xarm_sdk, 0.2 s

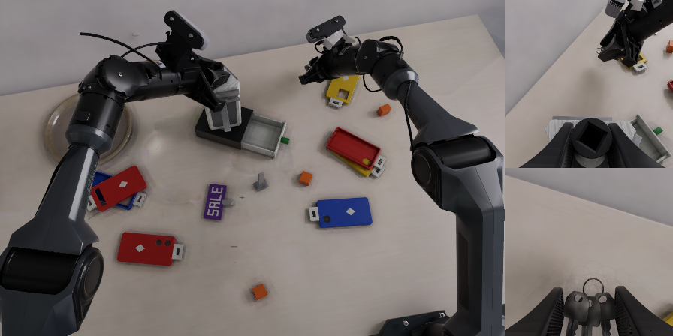R 629 -255 52, 59 22 -78, 34 -94 0, 35. L 539 -14 210, 39 -71 -59, -88 -48 -1, 24. Camera 116 11 764, 37 -8 -92, -21 -98 0
right.set_servo_cartesian([628.8, -255.1, 52.1, -179.7, -39.1, 19.8])
right.set_gripper_position(301)
left.set_servo_cartesian([538.7, -14.4, 210.4, -179.3, -53.9, -61.9])
left.set_gripper_position(204)

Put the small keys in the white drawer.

right.set_servo_cartesian([612.1, -225.9, 86.0, -180.1, -38.9, 26.5])
right.set_gripper_position(0)
left.set_servo_cartesian([538.8, -14.1, 210.3, -179.1, -53.9, -62.0])
left.set_gripper_position(0)
